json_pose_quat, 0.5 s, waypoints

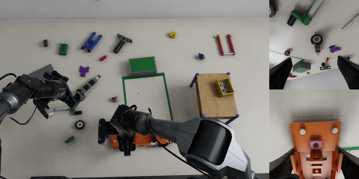R 187 24 16, 0 -3 -100, 100 2 0, 80. L 344 218 94, 37 -38 -85, 73 69 0, 95. Camera 3 3 850, 41 -1 -91, -2 -100 0
{"right": {"position": [0.187, 0.024, 0.016], "rotation": [0.011, 0.699, 0.715, -0.010], "gripper": 0.080}, "left": {"position": [0.344, 0.218, 0.094], "rotation": [0.254, 0.380, 0.883, -0.108], "gripper": 0.095}}

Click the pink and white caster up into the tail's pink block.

{"right": {"gripper": 0.039}, "left": {"position": [0.346, 0.176, 0.084], "rotation": [0.204, 0.507, 0.830, -0.113], "gripper": 0.077}}
